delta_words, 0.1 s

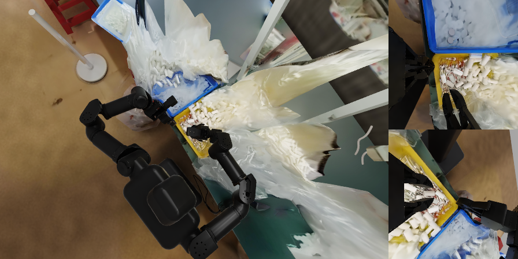R -10 1391 198, -49 86 16, 11 -13 99, 30. L -126 1405 252, 43 88 -21, 49 -42 -77, 0. Camera 1458, 0 99 15, 100 0 0

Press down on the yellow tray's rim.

R away 1 tipaway 0 close 1 L right 0 tipaway 0
